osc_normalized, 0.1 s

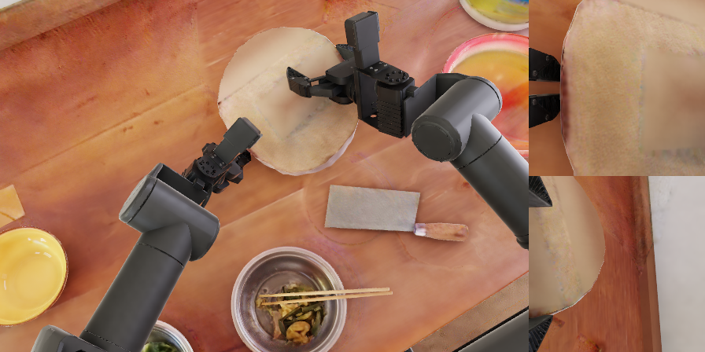R 616 -186 158, 82 19 -54, 16 -98 -10, 108. L 534 -1 36, 44 -48 -76, -87 -43 -23, 16. Camera 178 85 893, 31 -12 -94, -37 -93 0

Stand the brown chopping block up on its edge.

[-0.003, 0.016, 0.017, -0.015, -0.007, 0.002, -0.99, -0.005, 0.005, -0.003, -0.022, -0.005, 0.008, 0.71]
